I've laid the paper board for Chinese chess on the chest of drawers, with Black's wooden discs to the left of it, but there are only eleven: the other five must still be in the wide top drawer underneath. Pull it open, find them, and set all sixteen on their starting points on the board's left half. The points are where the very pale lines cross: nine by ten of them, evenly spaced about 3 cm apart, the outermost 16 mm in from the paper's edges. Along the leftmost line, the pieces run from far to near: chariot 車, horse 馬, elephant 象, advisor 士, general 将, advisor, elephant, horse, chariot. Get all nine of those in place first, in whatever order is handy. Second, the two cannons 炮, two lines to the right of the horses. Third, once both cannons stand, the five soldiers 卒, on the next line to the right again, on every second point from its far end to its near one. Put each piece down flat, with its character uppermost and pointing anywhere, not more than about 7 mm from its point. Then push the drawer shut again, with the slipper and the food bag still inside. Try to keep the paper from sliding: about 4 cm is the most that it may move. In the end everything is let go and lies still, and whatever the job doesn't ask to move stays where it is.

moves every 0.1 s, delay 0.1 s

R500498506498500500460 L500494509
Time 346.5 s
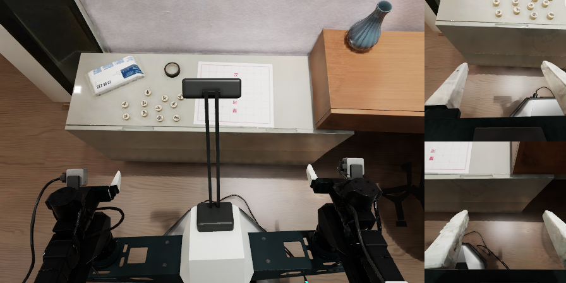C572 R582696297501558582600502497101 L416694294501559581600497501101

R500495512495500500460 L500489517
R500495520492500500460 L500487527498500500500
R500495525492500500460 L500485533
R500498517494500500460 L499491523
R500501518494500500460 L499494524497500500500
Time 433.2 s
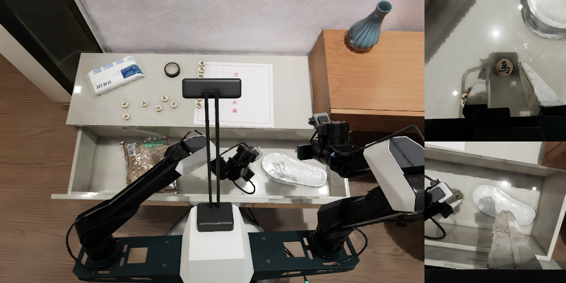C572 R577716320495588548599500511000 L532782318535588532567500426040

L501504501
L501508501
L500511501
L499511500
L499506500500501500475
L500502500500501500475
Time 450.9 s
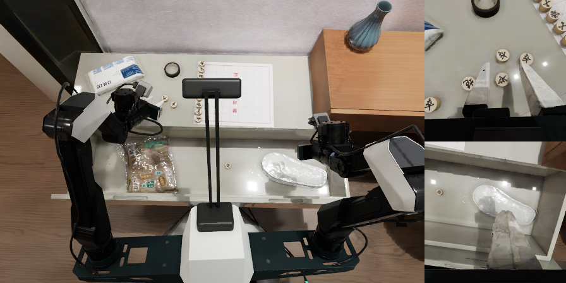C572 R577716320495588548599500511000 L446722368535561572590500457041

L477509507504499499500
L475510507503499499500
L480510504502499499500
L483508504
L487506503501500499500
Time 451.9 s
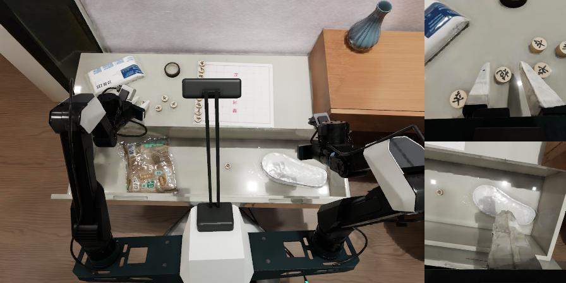C572 R577716320495588548599500511000 L433728371536555576590500457041

L500506500
L500503500
hold
hold
hold
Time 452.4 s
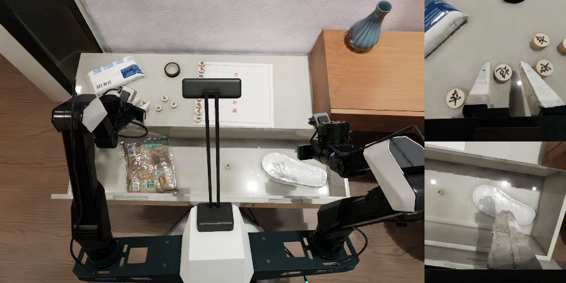C572 R577716320495588548599500511000 L433730371536555575590500457041

L499506502
L499510503
L499513502
L500511501
L500506501500499500475
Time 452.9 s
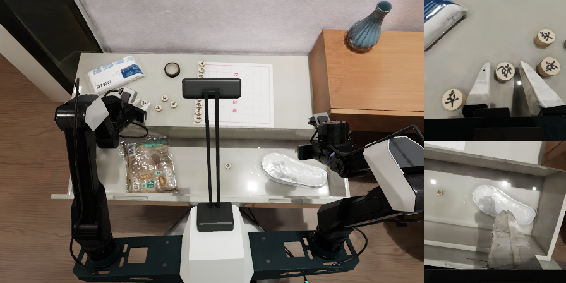C572 R577716320495588548599500511000 L433733372536555575590500457041

L500502501501499500475
L500499501501500500485
L501500500500500500493
L501500499500500500493
L501500500500500500493
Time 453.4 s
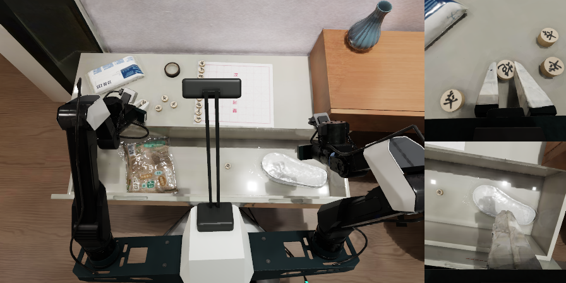C572 R577716320495588548599500511000 L433734372536554576590500457024

L501488500
L500475500
L513474508
L527481514
L527494509
L528495510
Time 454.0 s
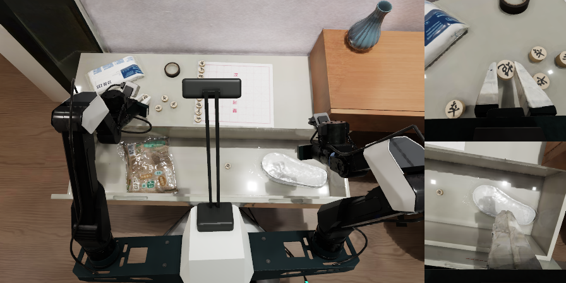C572 R577716320495588548599500511000 L437727375534554576591501458024

L530495514
L539493516
L540494516
L540495516
L539496516
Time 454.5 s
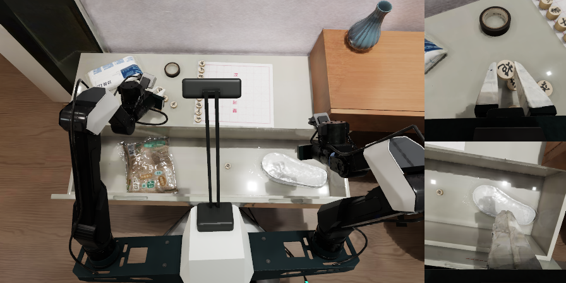C572 R577716320495588548599500511000 L451725382534555577591501459024

L539496516
L539497516
L539496515
L539497515
L539497516
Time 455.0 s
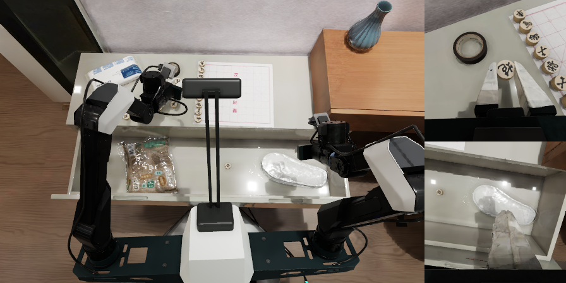C572 R577716320495588548599500511000 L468724390534554577591501458024

L538498516
L538498515
L539499515
L533499512
L533500512
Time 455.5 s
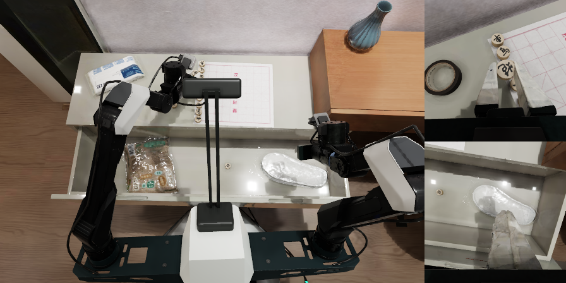C572 R577716320495588548599500511000 L484723397535554576591501458024

L535501514
L527500509
L524502507
L522503509
L520500508
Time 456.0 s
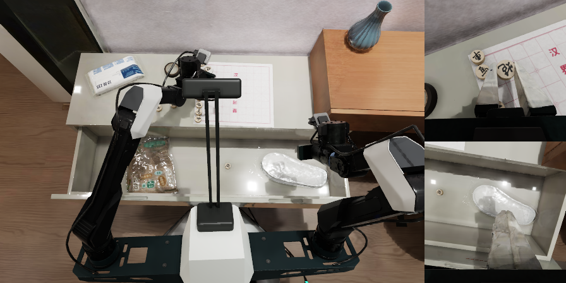C572 R577716320495588548599500511000 L496724403535555576591501458024

L518504504
L515505504
L515505505
L511504502
L506505501
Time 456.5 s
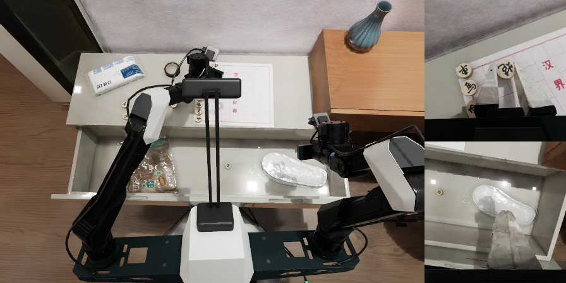C572 R577716320495588548599500511000 L503726406535554576591501458024

L502505500
L500505501
L499507501
L499508501
L497507502
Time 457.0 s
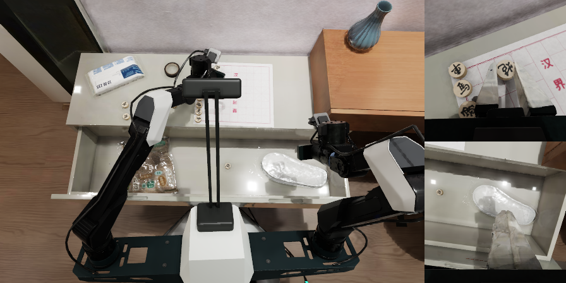C572 R577716320495588548599500511000 L504729406536555576590500457024

L497503502
L499500502
hold
hold
hold
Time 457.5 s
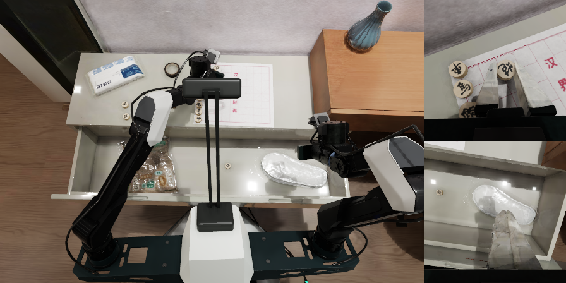C572 R577716320495588548599500511000 L503730406535554576591500458024

hold
L498502501
L497503502
L497504502
L499505501
L500506500
